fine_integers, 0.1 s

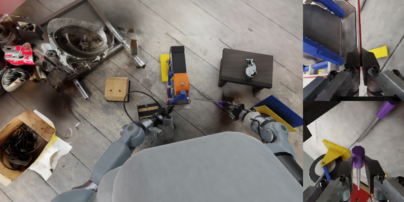R 273 -397 113, 69 34 -64, -73 31 -61, 17. L 308 -128 124, 40 -75 -53, -71 12 -69, 4. Camera 102 32 1203, 24 -5 -97, -22 -98 0
27271,-39654,11268,-14592,17548,-2458,1681,30752,-12843,12420,14107,-23050,14863,402

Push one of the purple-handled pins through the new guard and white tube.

28100,-40216,12172,-15134,16449,-3011,0,30755,-12845,12428,14121,-23050,14855,0
